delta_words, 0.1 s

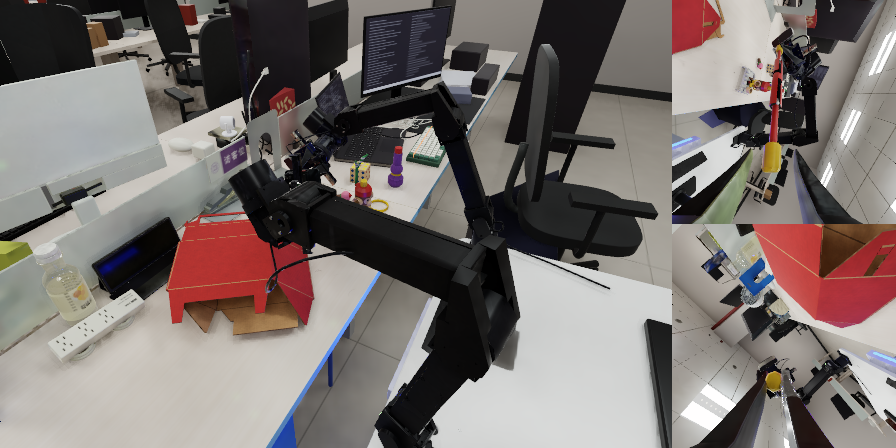R -91 468 840, -51 22 -84, 60 78 -16, 17. L -34 381 613, 28 30 91, -10 -94 34, 45. Camera 688, 0 59 81, 100 0 0

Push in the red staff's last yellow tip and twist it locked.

R right 0 close 17 L left 1 away 1 ccw 1 tipleft 1 open 1
